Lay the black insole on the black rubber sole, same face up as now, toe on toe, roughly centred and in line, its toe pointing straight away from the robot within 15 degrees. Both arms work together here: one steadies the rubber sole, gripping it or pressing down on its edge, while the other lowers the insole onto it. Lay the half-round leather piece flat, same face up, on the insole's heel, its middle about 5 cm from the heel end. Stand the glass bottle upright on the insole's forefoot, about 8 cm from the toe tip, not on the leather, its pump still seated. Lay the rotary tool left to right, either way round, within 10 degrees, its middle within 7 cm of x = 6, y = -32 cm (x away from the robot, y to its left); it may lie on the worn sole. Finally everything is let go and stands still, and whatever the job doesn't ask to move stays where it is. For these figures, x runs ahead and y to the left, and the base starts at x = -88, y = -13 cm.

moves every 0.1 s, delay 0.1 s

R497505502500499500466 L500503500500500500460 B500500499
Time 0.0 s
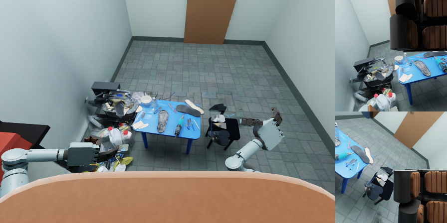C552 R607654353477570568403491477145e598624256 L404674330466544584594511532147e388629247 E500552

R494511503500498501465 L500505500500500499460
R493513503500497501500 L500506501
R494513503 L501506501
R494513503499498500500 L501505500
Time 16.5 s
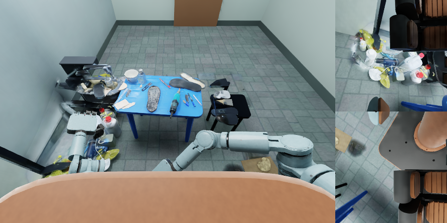C552 R506673282552582525583445506109e586598292 L399665349468594486446494584104e446613243 E500552

B519501480
B519500480
B519500480
B519500479
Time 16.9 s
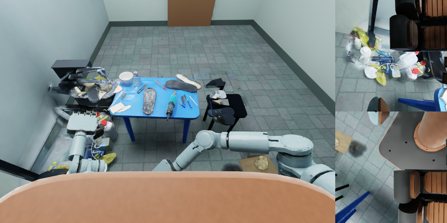C552 R506673282552581525583445506109e586598291 L399665349468594486446494584104e446613243 E500552

B519500479
B519500479
B518500480
B518499480
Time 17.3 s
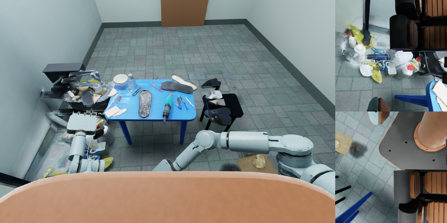C552 R506673282552581525583445506109e586598291 L399665349468594486446494584104e446613242 E500552

B518499479
B519499479
B519500479
B519500480
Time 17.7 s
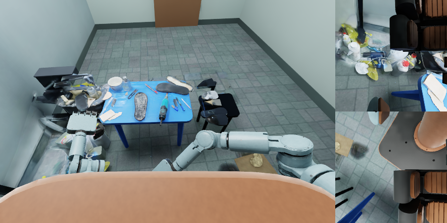C552 R506673282552581525583445506109e586598292 L399665349468594486446494584104e446613242 E500552

B519500480
B519500480
B519500479
B519500479
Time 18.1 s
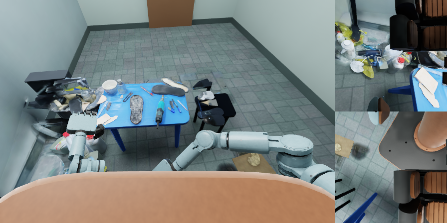C552 R506673282552581525583445506109e586598292 L399665349468594486446494584104e446613243 E500552

B519499479
B519499479
B519499480
B519500480
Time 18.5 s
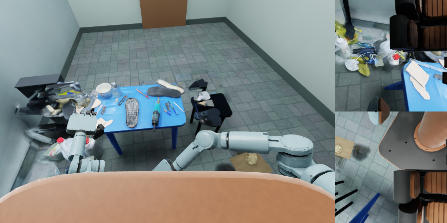C552 R506673282552581525583445506109e586598292 L399665349468594486446494584104e446613243 E500552

B519500480
B518500480
B518500479
B518500479
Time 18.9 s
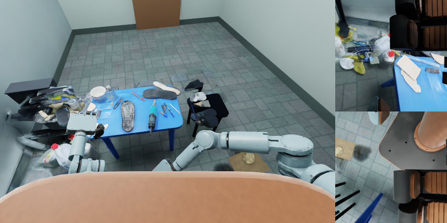C552 R506673282552581525583445506109e586598292 L399665349468594486446494584104e446613243 E500552

B519500479
B519500479
B519499480
B519499480
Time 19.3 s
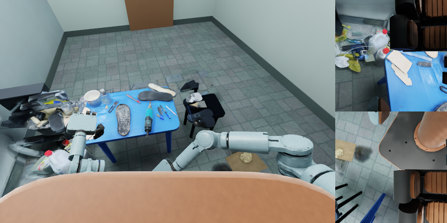C552 R506673282552581525583445506109e586598292 L399665349468594486446494584104e446613243 E500552

B519499480
B519500479
B519500479
B519500479
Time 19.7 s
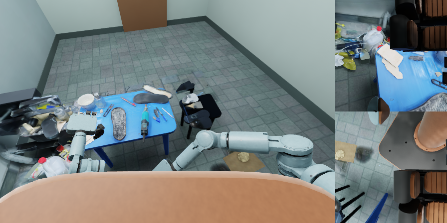C552 R506673282552581525583445506109e586598292 L399665349468594486446494584104e446613243 E500552

B519500479
B519500480
B519500480
B519500480
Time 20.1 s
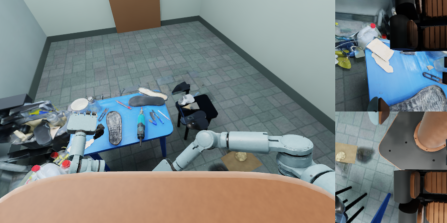C552 R506673282552581525583445506109e586598292 L399665349468594486446494584104e446613243 E500552

B519500480
B519500479
B519500479
B519500479
